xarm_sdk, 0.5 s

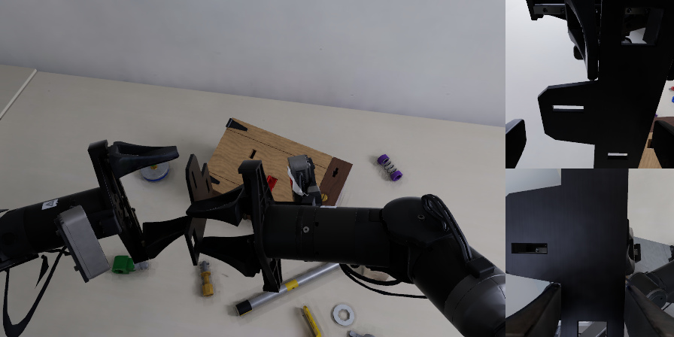R 208 32 298, 1 96 -27, -39 -25 -89, 44. L 249 80 298, 47 -88 4, -37 -25 -90, 93. Camera 9 -63 697, 59 12 -80, 20 -98 0
right.set_servo_cartesian([207.6, 32.3, 298.4, -106.9, 21.9, -7.0])
right.set_gripper_position(373)
left.set_servo_cartesian([248.9, 79.5, 298.2, -87.2, -26.3, -152.9])
left.set_gripper_position(796)

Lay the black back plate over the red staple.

right.set_servo_cartesian([207.1, 31.0, 298.6, -106.8, 22.1, -6.9])
right.set_gripper_position(0)
left.set_servo_cartesian([232.8, 100.3, 293.2, -88.0, -26.4, -153.0])
left.set_gripper_position(793)
